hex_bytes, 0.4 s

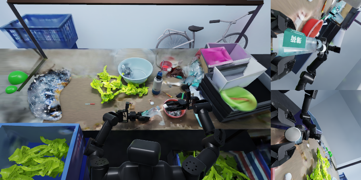R 258 940 608, -99 11 -10, -4 43 90, 45. L 124 1016 565, 100 2 3, 4 -59 -81, 55. Camera 1105, 1 77 64, 100 -1 0

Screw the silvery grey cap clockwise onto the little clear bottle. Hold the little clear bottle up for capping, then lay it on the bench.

8237F67E783285E821FFF7F28328B06CF810801D48
